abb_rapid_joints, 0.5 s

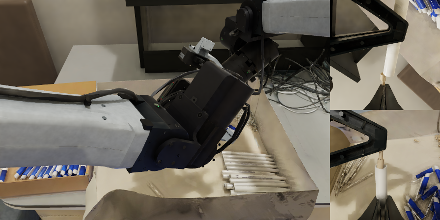R joints 16 132 111 -74 -57 -78, 374 -76 119, -28 80 -54, 95 16 -26, 8. L joints -61 118 85 -8 -61 94, 368 -35 162, 94 10 -32, -31 63 -71, 1. Camera -34 -11 492, 74 -3 -67, -7 -100 -3
T_ROB_R: MoveAbsJ [16.1,131.5,110.6,-74.2,-57.3,-77.6], vmax, fine, tool0;
T_ROB_R: g_MoveTo 8.0;
T_ROB_L: MoveAbsJ [-61.3,118.0,84.9,-8.4,-61.1,93.5], vmax, fine, tool0;
T_ROB_L: g_MoveTo 1.2;

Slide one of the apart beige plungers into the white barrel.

T_ROB_R: MoveAbsJ [16.0,131.3,110.1,-73.9,-55.6,-77.5], vmax, fine, tool0;
T_ROB_R: g_MoveTo 0.0;
T_ROB_L: MoveAbsJ [-61.3,117.5,84.5,-9.9,-63.8,95.2], vmax, fine, tool0;
T_ROB_L: g_MoveTo 0.0;
